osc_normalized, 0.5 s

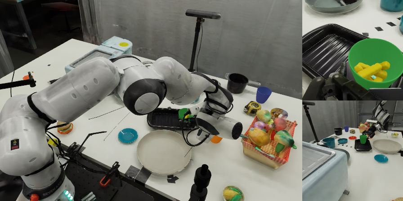R 637 -239 57, 43 75 -50, 86 -50 0, 85. Camera -200 -504 891, 67 37 -64, 49 -87 0

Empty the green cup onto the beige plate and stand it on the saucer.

[0.006, -0.003, 0.009, -0.001, -0.002, -0.003, 0.38]
